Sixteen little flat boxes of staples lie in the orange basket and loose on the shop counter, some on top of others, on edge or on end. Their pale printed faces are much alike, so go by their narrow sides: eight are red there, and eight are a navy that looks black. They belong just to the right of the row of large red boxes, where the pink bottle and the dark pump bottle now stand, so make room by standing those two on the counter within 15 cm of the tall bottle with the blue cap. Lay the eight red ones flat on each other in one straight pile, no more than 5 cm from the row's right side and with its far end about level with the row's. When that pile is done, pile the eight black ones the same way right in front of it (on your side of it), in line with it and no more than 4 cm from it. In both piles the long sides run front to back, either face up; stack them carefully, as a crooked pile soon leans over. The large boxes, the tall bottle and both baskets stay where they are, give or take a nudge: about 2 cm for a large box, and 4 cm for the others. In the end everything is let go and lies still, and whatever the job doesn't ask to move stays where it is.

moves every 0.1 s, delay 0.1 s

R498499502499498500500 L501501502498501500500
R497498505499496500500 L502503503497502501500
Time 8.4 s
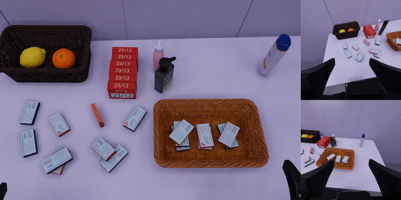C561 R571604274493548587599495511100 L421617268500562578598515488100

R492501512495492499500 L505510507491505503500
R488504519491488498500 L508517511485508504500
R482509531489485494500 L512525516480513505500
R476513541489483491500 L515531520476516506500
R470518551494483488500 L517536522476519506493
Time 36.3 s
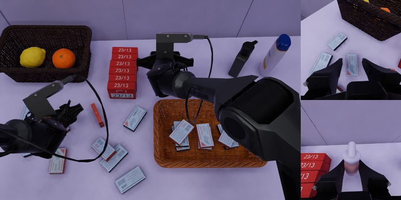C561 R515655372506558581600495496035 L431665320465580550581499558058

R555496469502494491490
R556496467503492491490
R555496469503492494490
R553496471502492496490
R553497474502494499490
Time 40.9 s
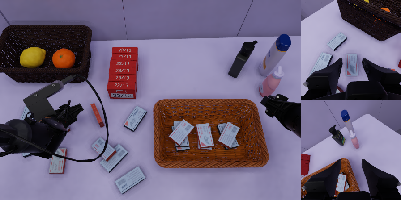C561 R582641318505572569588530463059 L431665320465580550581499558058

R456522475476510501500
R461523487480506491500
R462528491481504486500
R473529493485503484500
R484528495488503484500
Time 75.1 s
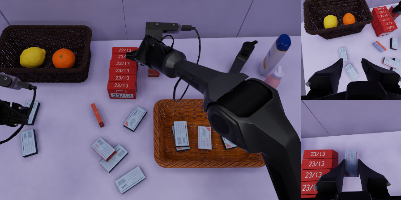C561 R505659372503581558600499495033 L416643318514586549596500472053

hold
R500500500500500500521
R500500500500500500521
R500500500500500500511
hold
hold
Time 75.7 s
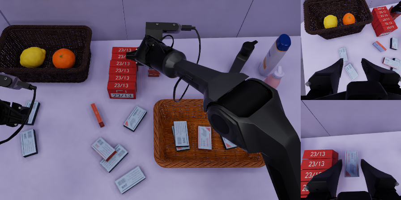C561 R505659373503581559600499495053 L416643318514586549596500472053

hold
R500494500
R500488499
R497473496501499502500
R494458493503498503500
R477451477503492504500
R462453461502486504500
R447472444498481502500
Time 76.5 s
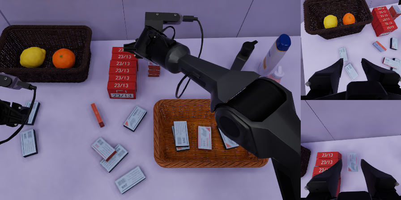C561 R502647370500579561600502498053 L416643318514586549596500472053

R439488435496478501500
R436505432494477499494
R437515432494477498494
R440522436494478498493
R443528439495479497500
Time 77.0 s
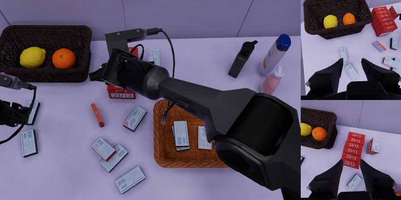C561 R478644345484582554597501526047 L416643318514586549596500472053

R454534450495483497495
R464537459495486496500
R478530477496492498500
R487522489498496500500
R493511497
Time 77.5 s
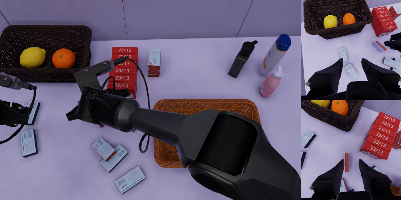C561 R464657328480587546590498544042 L416643318514586549596500472053

R494504498
R495500499
R496499499
R496500499
R496500499
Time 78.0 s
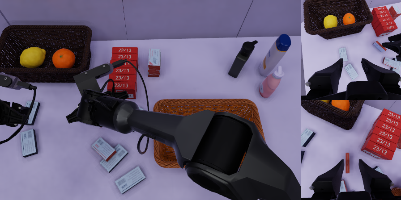C561 R463659328480587545590498544042 L416643318514586549596500472053

R497500498
R498500498
hold
hold
hold
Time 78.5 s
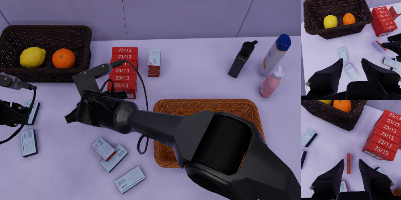C561 R462658328478586545589499545042 L416643318514586549596500472053

hold
R501506500
R501511500
R501518500
R502523500
R502520500
R502515501
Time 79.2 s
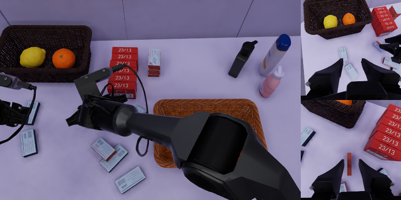C561 R462663327478586545589500545042 L416643318514586549596500472053

R503508502
R505504503
R508502505
R511500508
R513498509
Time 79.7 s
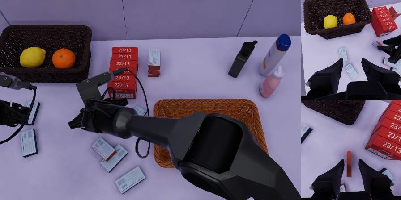C561 R462666327478587545589500545042 L416643318514586549596500472053

R515495511
R514493510
R512493510
R508489507
R505484505
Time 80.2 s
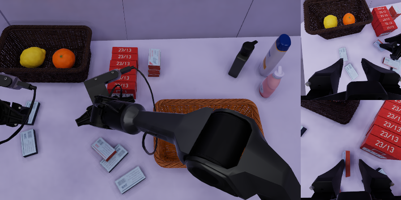C561 R467667329478587544590500544042 L416643318514586549596500472053

R499490502501499500516
R495498499501500500516
R497501499500500499509
R498501499
hold
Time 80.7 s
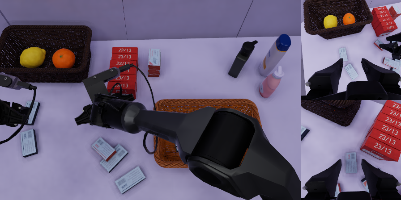C561 R466665329477586545589500546057 L416643318514586549596500472053

R501499502
R501499502
R501499502
hold
hold
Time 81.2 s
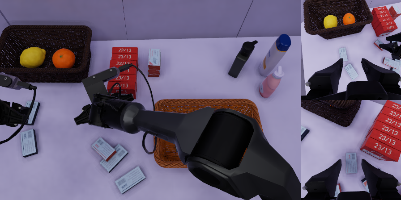C561 R466665329478586545589500545057 L416643318514586549596500472053

hold
hold
R500504500
R499508500500499501500
R499515500
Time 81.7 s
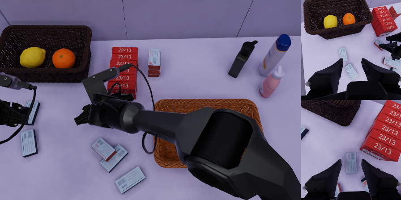C561 R466665329478587545589499545057 L416643318514586549596500472053

R498520501
R500519501500499500495
R502517501500499500495
R502510501500499500492
R501505501500499500495
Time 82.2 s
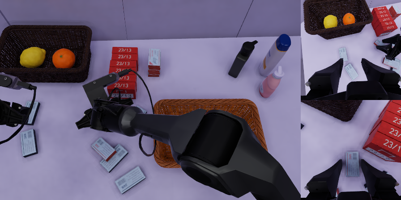C561 R465671329477587544588499547052 L416643318514586549596500472053

R501503500
R501503501
R501502501500500501494
R501502501500500501494
R501502501500500501486
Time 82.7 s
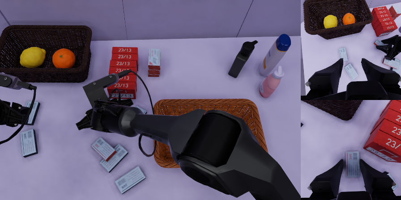C561 R465672329477587544588499547045 L416643318514586549596500472053

R502502500500500500489
R501495500501500500495
R501489500501500501500
R501484500502500502500
R500479500502500503500
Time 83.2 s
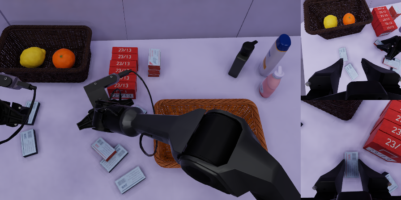C561 R466672329477587544588499548035 L416643318514586549596500472053

R498480501502500503500
R497484501502500503500
R497489501
R498492501
R497492501
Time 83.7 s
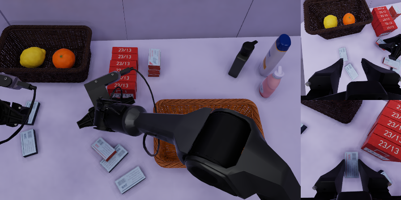C561 R466669329476586545588500547035 L416643318514586549596500472053

R497492501
R497493501
R498495501
R499497501
hold
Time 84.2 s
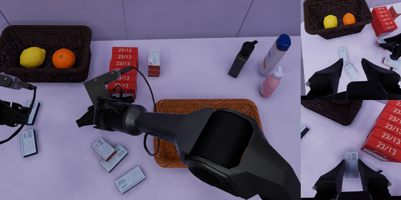C561 R466667329475585546588501547035 L416643318514586549596500472053

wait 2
R500495500
R501491500
R503478502501502502500
R506469503502503502500
R513455509502505503500
R519446514503507503500
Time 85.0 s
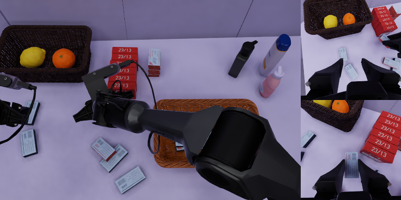C561 R465658330472583549589503546035 L416643318514586549596500472053

R531447527502512502500
R541450538501515501500
R550468549499519499500
R554481555497520498500
R555499556495520496500
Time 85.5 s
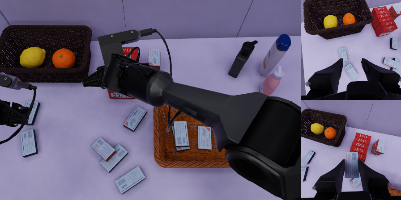C561 R478638345478580556596505529035 L416643318514586549596500472053

R554514555494520495500
R549528548492517495500
R544535542492515495500
R535536534493511496500
R528535527494509497500
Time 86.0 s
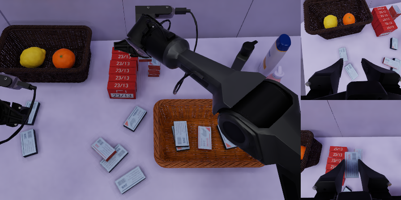C561 R499642367496583555600502503035 L416643318514586549596500472053

R517533517495506498500
R509532509496503498500
R503526502496501498500
R500520500
R499512500
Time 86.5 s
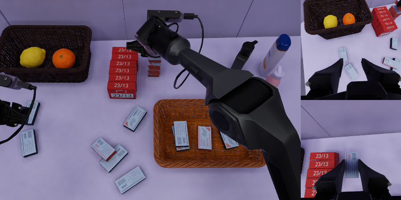C561 R505653374503586551600499496035 L416643318514586549596500472053

R499507499
R498506499
R498505499
R499505499
R499506499
R499505499
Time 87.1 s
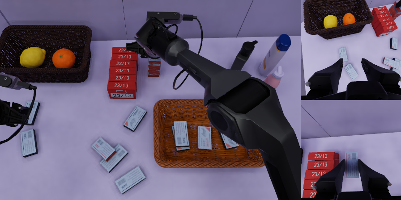C561 R505654374503586551600499496035 L416643318514586549596500472053

R499504499
R500502499
hold
hold
hold
R501500500500500500519
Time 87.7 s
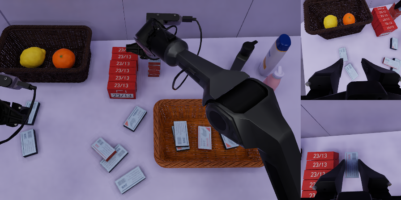C561 R505655374503586550600499496035 L416643318514586549596500472053

R500500500500500500519
R500500500500500500511
hold
hold
hold
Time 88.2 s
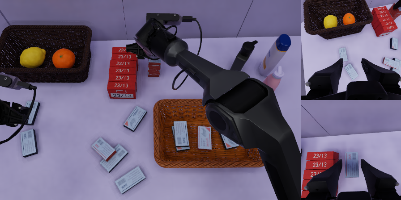C561 R505655374503586550600499496054 L416643318514586549596500472053

hold
R500494500
R500488499
R502477493498498504500
R505468488497495508500
R511468475494492515500
R518473466491490519500
R521484460492491524500
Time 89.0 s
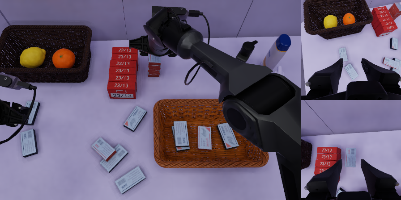C561 R507646368492589545600508502054 L416643318514586549596500472053

R521490457494493526500
R519495457499498526500
R519497459503502524500
R519499462507507519500
R520501464509510514500
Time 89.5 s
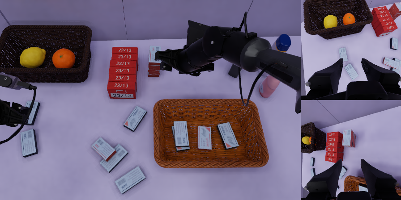C561 R517644349460584537591541505054 L416643318514586549596500472053

R524504460512513505500
R529507455513515497500
R536514446513514487500
R540519438512512480500
R539523441507508475495
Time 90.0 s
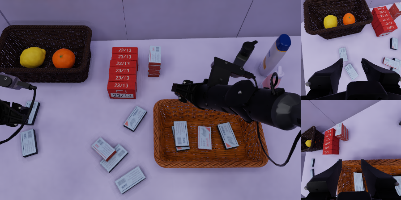C561 R527647329467577555591542497054 L416643318514586549596500472053

R538525447502505472495
R532530459496503472500
R528534467492501473500
R519531479492500481500
R513526487494500488500
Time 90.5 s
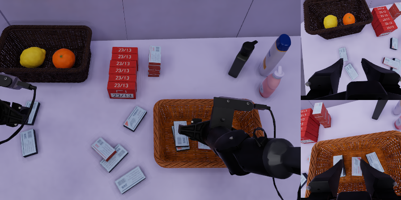C561 R538658311496583556599509493049 L416643318514586549596500472053

R508516494497500494500
R505508497499501496500
R505504498
R504503498
R504503498
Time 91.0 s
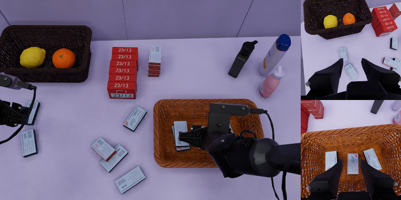C561 R540662309502585553600503493049 L416643318514586549596500472053

R504503498
R504502498
R503502498
R502501498
R502502498
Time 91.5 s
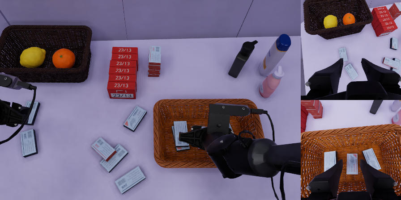C561 R540662309503585553600501492049 L416643318514586549596500472053

R501501499
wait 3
R501503500
R501507499
R500514500499500500500
R500519501498501500500
R499517501
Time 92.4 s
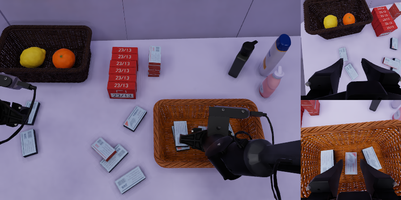C561 R541666308505585552600500492049 L416643318514586549596500472053

R498514501498500500500
R498507502
R498503502
R497501503500500501494
R496500503500500502494
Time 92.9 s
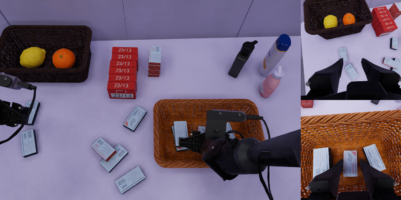C561 R542670308506586550600498491048 L416643318514586549596500472053

R496500503500500502486
R496499503500500502488
R496497503500500502494
R497494503501500502500
R497488502503500503500
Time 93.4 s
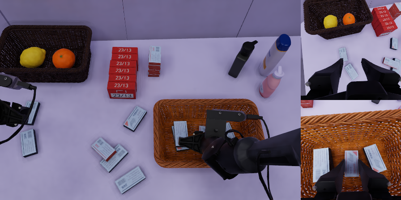C561 R541670308506587550600499491035 L416643318514586549596500472053

R497482501504499505500
R499483501504500504500
R501487498503500503500
R501492498
R501495498
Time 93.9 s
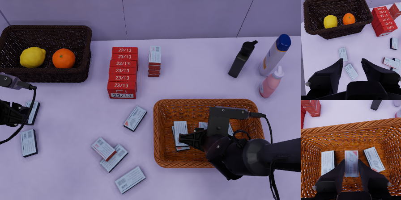C561 R540666309502585553600504491035 L416643318514586549596500472053

R501497498
R501497498
R502497498
R502498498
R501499498
R501499499
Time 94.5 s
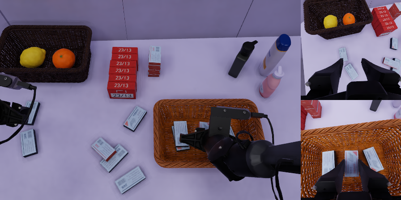C561 R541665309501584554600504491035 L416643318514586549596500472053

hold
hold
hold
hold
R499496501501500502500
R499492501501500504500
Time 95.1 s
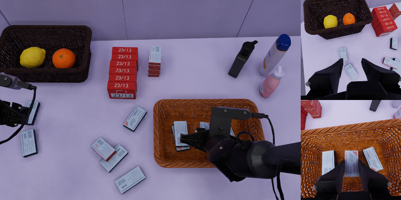C561 R541664309501584554599505491035 L416643318514586549596500472054

R495480505504500511500
R490471508506499516500
R477461517506497523500
R465456524504494527500
R452459536498489525500
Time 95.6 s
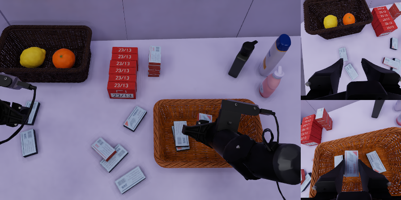C561 R537654312485579559596525492035 L416643318514586549596500472054

R442462545494485522500
R444471550490481514500
R450483550488481508500
R462493547487483498500
R471499545489485490500
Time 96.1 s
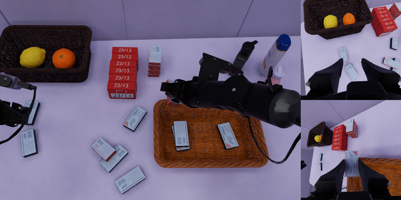C561 R515641331454576546587549506035 L416643318514586549596500472054

R479503545492490483500
R485505546496494479500
R490507549500500476500
R492507551503504474500
R496509551506509476500
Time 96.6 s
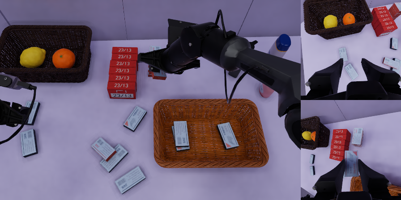C561 R506642351468588535595530512035 L416643318514586549596500472054

R500509549508511478500
R502511543509512483500
R504511539509512486500
R504515528507509490500
R503518519504506493500
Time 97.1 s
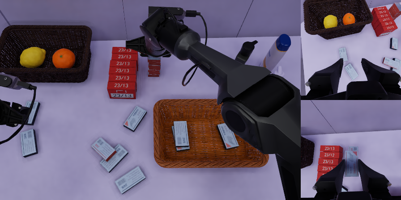C561 R504647369496588547600504500035 L416643318514586549596500472054

R502516511502503496500
R501512506501502497500
R501505504
R500500504
R501499503
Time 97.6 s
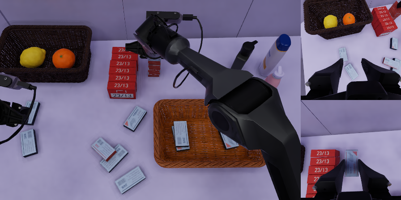C561 R505653372502588548600500496035 L416643318514586549596500472054

R501499502
R501499502
R501499502
R501499502
hold
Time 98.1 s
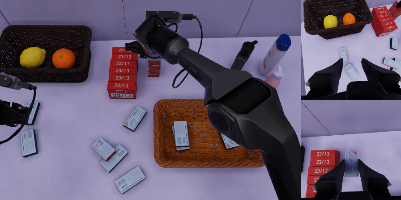C561 R505653372502587549600499496035 L416643318514586549596500472054

hold
hold
hold
R500500500500499500519
R500500500500499500519
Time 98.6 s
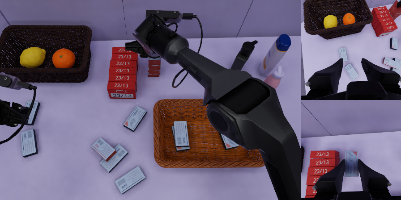C561 R505653372503587549600499496039 L416643318514586549596500472054

R500500500500500501511
hold
hold
hold
hold
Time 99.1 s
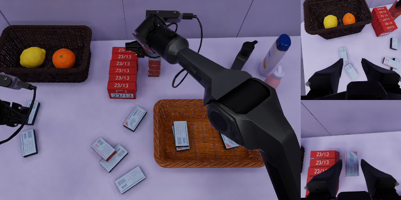C561 R505653373503587549600499496053 L416643318514586549596500472054

R501495499
R501489499
R499475496501499501500
R498464493502498502500
R488460475501492501500
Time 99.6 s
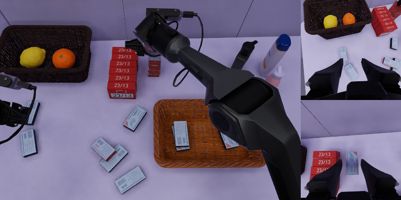C561 R505649372502587550600500496053 L416643318514586549596500472054

R477463457499486500500
R466480439496480499500
R459493430495476498500
R457506427494474498500
R458513427494473498500
